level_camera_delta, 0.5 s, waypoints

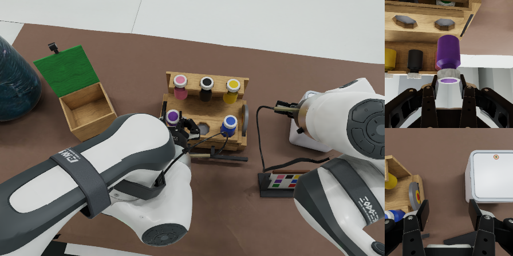R 270 539 301, 15 83 54, 96 0 -27, 59. L -43 582 308, -2 50 87, -100 0 -2, 38. Camera 777, 1 91 42, 100 -1 0

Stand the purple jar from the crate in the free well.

R500500500500500500501 L507504509500501498462
